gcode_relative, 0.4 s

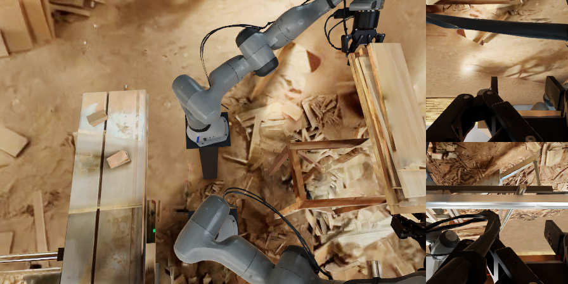R -587 -249 544, 0 69 -72, -100 0 0, 56. L -588 266 542, 0 -69 -73, 100 -1 1, 56. Camera -33 322 1355, -2 -35 -94, -100 7 0

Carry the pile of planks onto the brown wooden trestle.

T1 G91 G1 X-31.5 Y-1.0 Z-38.0 A-0.1 B-0.1 C-0.1 S56.2
T2 G91 G1 X-30.7 Y-0.9 Z-38.2 A0.0 B-0.1 C0.1 S56.2
